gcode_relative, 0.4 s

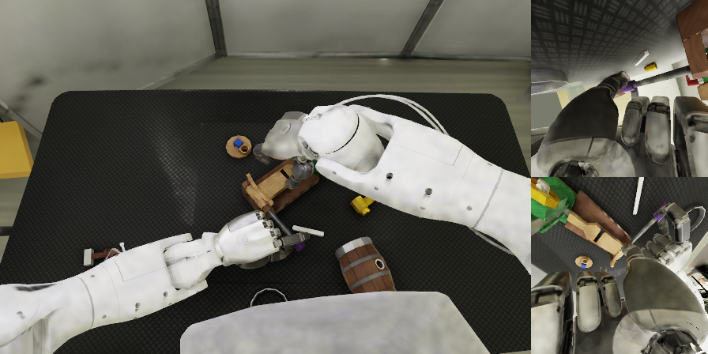R 500 25 129, 1 -2 -100, -77 -63 0, 54, tips -47 -66 202, -43 -127 202, -18 -77 99, 1 -78 93, 19 -85 82. L 373 -8 52, 25 -72 -65, 46 -50 73, 15, tips -43 86 193, -43 110 195, -21 74 101, -1 77 95, 18 83 84. Camera 176 52 786, 42 0 -91, 1 -100 0

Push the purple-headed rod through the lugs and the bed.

T1 G91 G1 X0.0 Y0.0 Z0.0 A0.0 B0.0 C0.0 S56.0
T2 G91 G1 X4.2 Y3.6 Z0.4 A0.0 B0.0 C0.0 S0.0
